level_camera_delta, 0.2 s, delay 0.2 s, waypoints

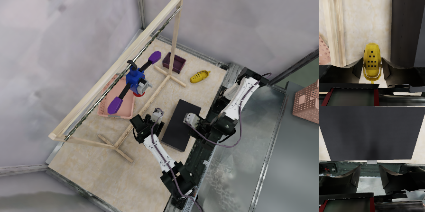R 205 881 137, -46 87 19, 41 1 91, 63. L -36 956 171, 29 82 50, 88 -1 -48, 61. Camera 1007, 0 95 31, 100 0 0

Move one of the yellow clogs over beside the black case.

R500500501500501500499 L526494603494495510460
